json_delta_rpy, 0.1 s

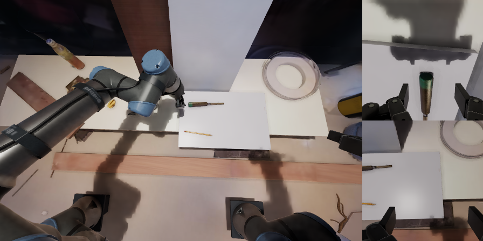R 372 -464 416, 46 0 -89, -2 -100 -1, 87. L 577 -68 106, 2 -27 -96, 99 10 -1, 60. Camera 327 -76 724, 22 2 -98, 3 -100 -2

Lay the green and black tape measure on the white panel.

{"left": {"position": {"x": 0.1, "y": 25.7, "z": -0.4}, "rotation": {"roll": 2.2, "pitch": 0.4, "yaw": 0.3}, "grip": 0.78}}
